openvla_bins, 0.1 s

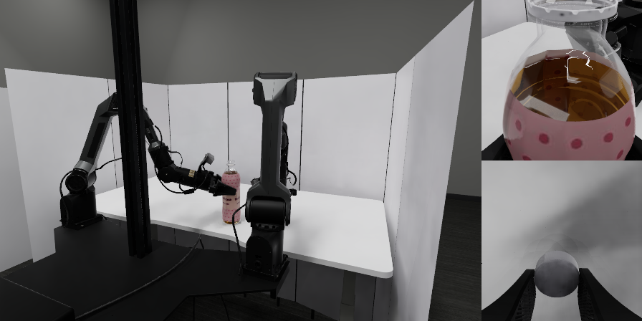R 114 179 896, 0 98 18, 87 -9 49, 29. L -32 96 956, 95 26 16, 11 17 -98, 62. Camera 389, 0 -98 -18

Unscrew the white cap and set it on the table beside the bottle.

128 132 128 129 128 128 39 128 127 128 128 128 128 115
